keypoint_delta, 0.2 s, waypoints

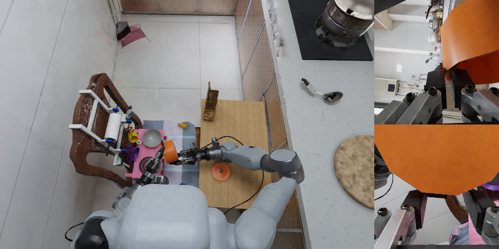R -73 1129 312, -98 -2 -18, -17 52 84, 42. L -101 1033 341, 46 -5 89, 14 99 -2, 6. Camera 1420, 1 91 41, 100 -1 0

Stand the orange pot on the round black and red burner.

R523500503500498497499503504 L500500500499494500501505500
